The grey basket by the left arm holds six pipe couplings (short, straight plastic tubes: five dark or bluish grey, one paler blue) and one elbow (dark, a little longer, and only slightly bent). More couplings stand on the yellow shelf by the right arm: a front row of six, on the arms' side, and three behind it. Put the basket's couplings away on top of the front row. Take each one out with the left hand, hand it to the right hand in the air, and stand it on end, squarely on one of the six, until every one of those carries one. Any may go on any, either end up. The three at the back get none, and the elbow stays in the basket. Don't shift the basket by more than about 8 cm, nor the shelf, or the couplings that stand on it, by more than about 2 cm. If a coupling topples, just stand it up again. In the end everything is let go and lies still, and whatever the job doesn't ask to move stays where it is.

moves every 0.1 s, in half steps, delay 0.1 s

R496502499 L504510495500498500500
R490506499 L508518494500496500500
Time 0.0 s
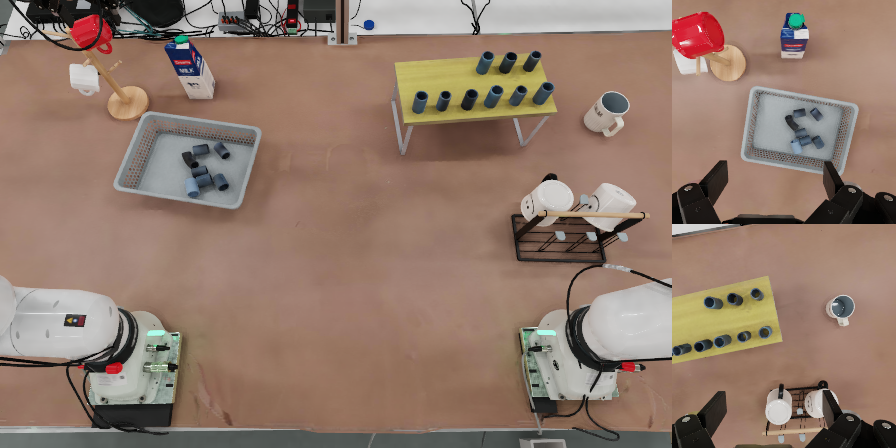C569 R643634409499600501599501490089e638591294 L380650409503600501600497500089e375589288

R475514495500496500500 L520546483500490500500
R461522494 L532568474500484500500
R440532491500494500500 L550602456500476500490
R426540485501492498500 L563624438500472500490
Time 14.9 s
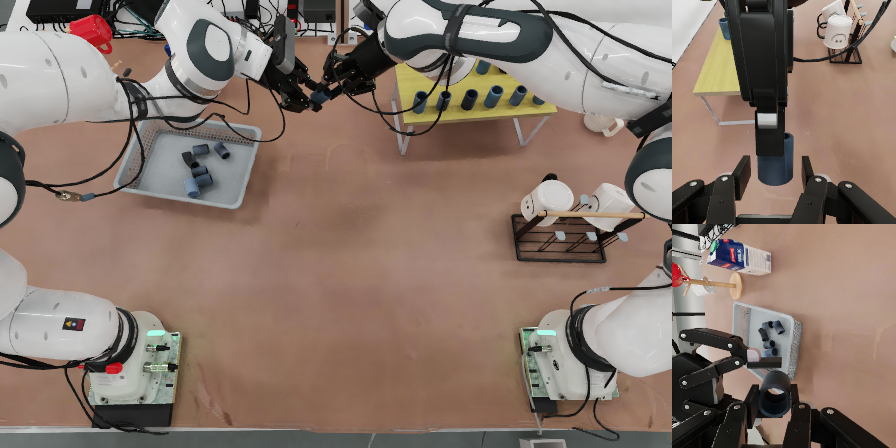C569 R492684397430571498571570502033e611604311 L489691399570572502503500400052e387595302

R611480499501500490490 L388524484470470517500
R628480497500498484490 L369540476457454527500
R637484495500498479490 L357554469449442533500
R656492497500498472490 L342568464445430538509
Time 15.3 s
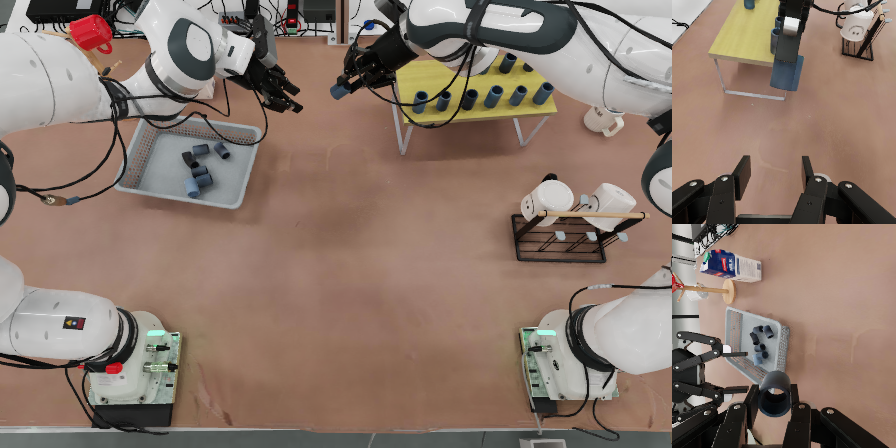C569 R504683401432574499574568502033e615601309 L475694399564577502521486403052e385594299

R669500503501498467490 L333578462445424540509
R689504507501498464490 L325586460447420542513
R703504510500500463490 L322586461450416541505
R711504510498502465490 L322586461455414541506
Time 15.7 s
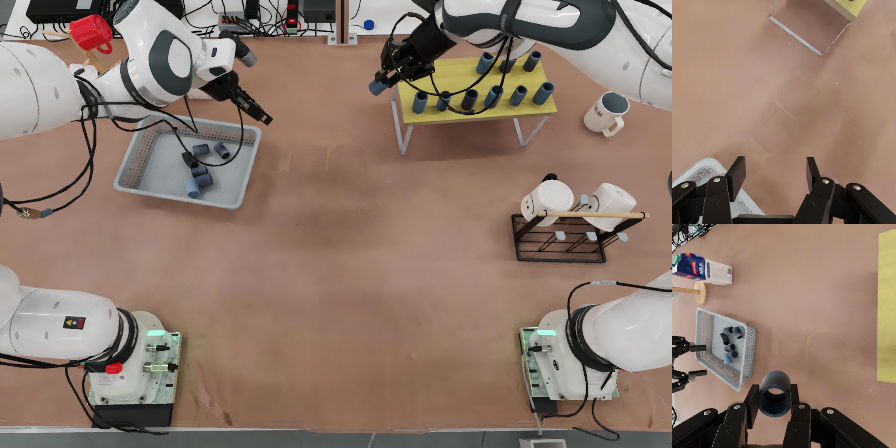C569 R527683405443582499582557505033e621597305 L452706396547588502561469427063e383592295

R713504511498502465490 L322584461461412540500
R712504508500500466490 L326584462468410541500
R709504508501498464490 L329584464473408542500
R708504510501498464490 L345584470481410541500
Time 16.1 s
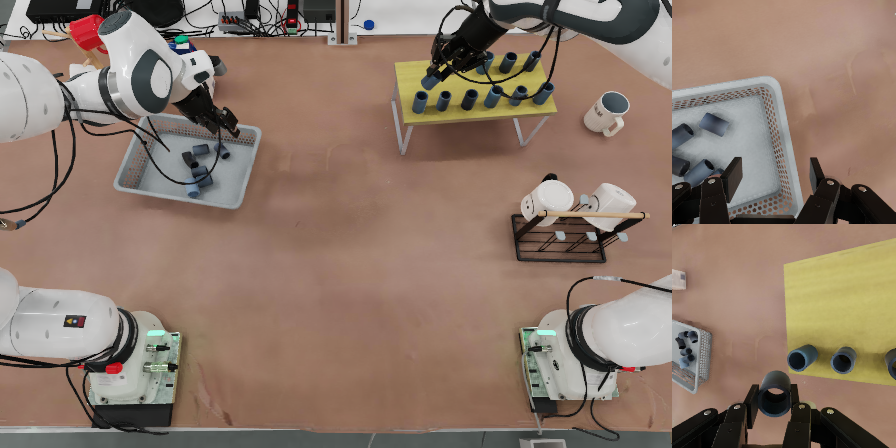C569 R562685410460591500591540505033e627595302 L422720391525597499594475477066e380591294

R708502510500498466490 L361586473485414540500
R705502510500498466490 L387588479490428534500
R703502510500496466490 L408594483495440527500
R690500510500496466490 L434594492496458520500
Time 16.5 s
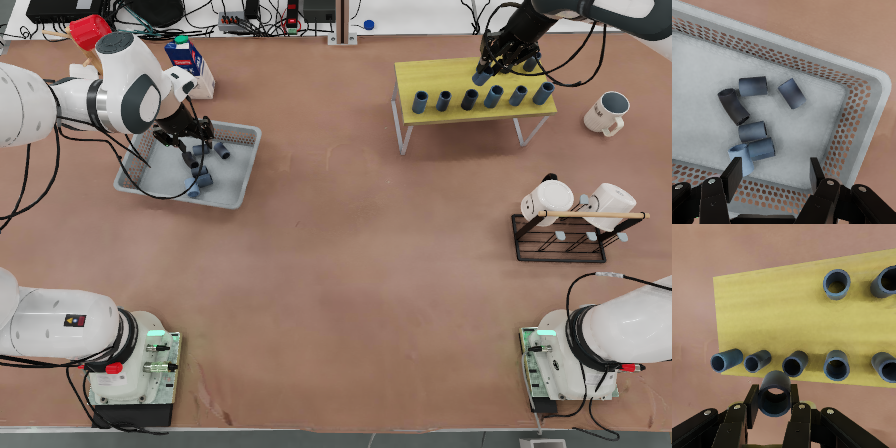C569 R592687415475597501597525506033e631594301 L403731387507600499598493520066e379592296

R676498511500496466490 L454590496498470514500
R653494510499498470490 L474578499498484509500
R636492509499498473490 L489566501501494506500
R613498508499498476490 L496552502
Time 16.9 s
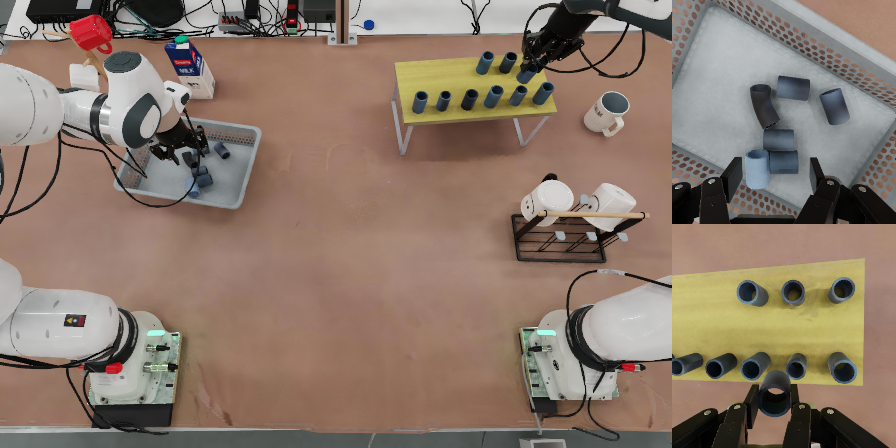C569 R616688417489599501599511507033e634594301 L398741387502600499594498534066e378594301

R597506508498498477490 L499540502
R576516506497498482490 L500530500
R560526506497498485490 L500524500
R542530506496498489490 L500520500
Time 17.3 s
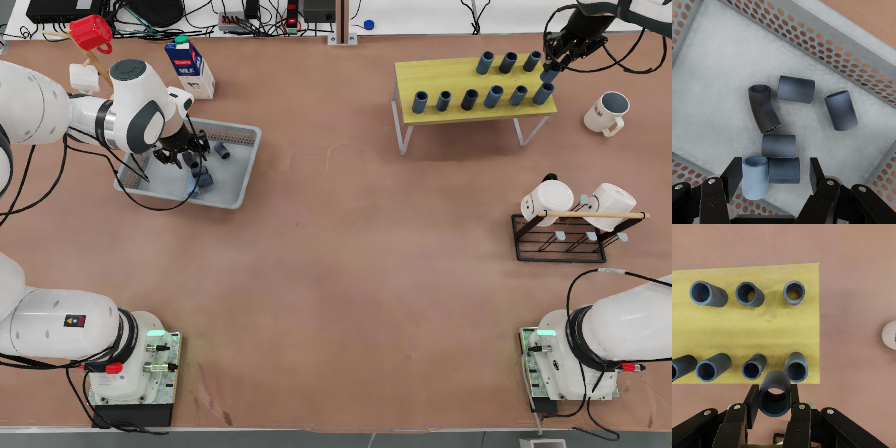C569 R627690418497600501600503508033e635594302 L398745387502600499594498534066e378596304

R529530506499500492490 L498518499
R522524505501500493490 L497516500
R519518505501500493490 L497516500
R518512500499500494490 L498516499
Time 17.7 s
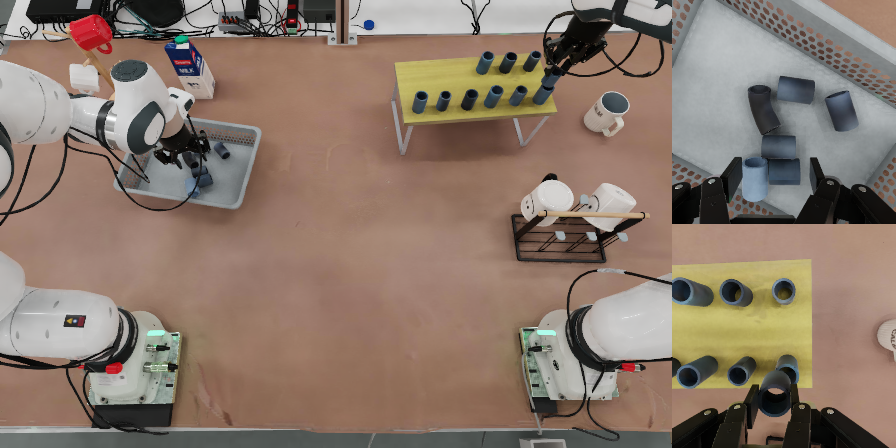C569 R628694419498600500600502508033e635595304 L397745387501600500594499533066e378596305

R517506498 L501512498
R517502498 L500506500
R518500500
R517500498 L499496502
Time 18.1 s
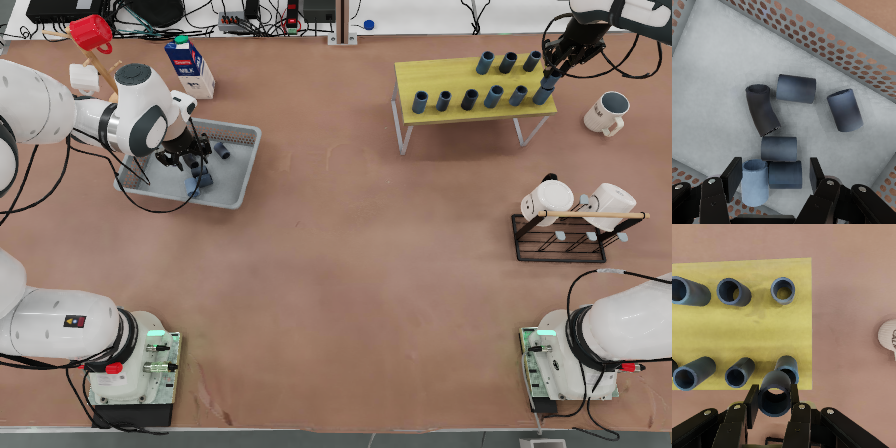C569 R629695419498600500600502508033e635595304 L398747386501600499595500533066e378597306

R516500500 L500496503
R511500499 L500496503
R506500499 L500496503
L500496503
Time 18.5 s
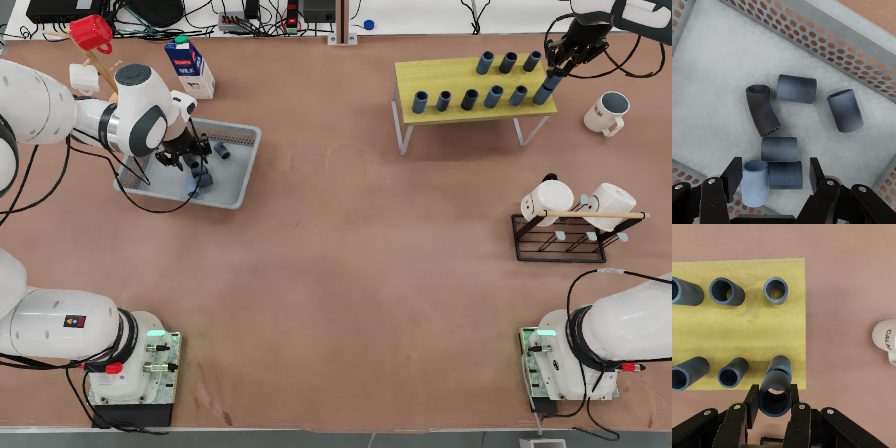C569 R631695419500600500600500508033e635595304 L397747386501600499595500533066e378597307

L500496503
L500496500
hold
hold
